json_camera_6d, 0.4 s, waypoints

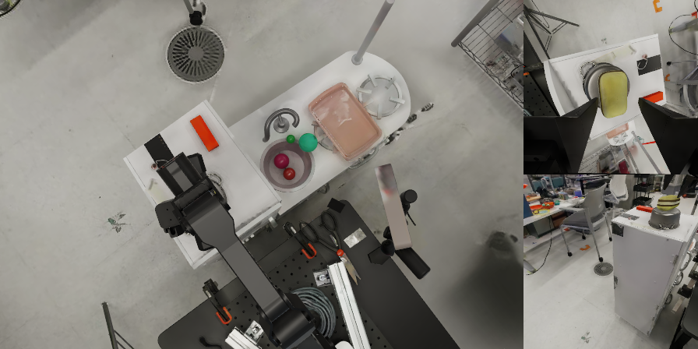R -135 50 1030, -20 -5 98, -29 -95 -10, 60. Camera 1146, 0 -15 -99
{"arm": {"position": [-0.135, 0.050, 1.030], "rotation": [-0.935, 0.308, -0.177, -0.294, -0.950, -0.105], "gripper": 0.060}}

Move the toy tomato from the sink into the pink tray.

{"arm": {"position": [-0.134, 0.048, 1.011], "rotation": [-0.953, 0.229, -0.201, -0.203, -0.969, -0.139], "gripper": 0.055}}
